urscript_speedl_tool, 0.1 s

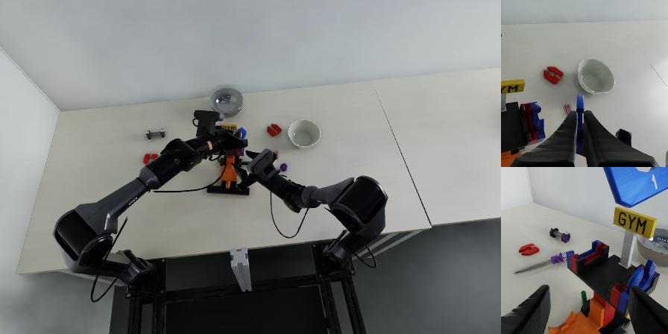R -38 812 461, -70 23 67, 69 1 72, 60. L -54 698 485, 52 56 64, 85 -36 -38, 5. Camera 998, -1 88 47, 100 1 0

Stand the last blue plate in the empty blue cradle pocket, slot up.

speedl(in_tool([0.003, -0.004, 0.000, 0.03, 0.02, -0.03]), a=5) # right
rq_move(99) # right
speedl(in_tool([-0.020, -0.113, 0.057, 0.47, -0.28, -0.01]), a=5) # left
rq_move(255) # left
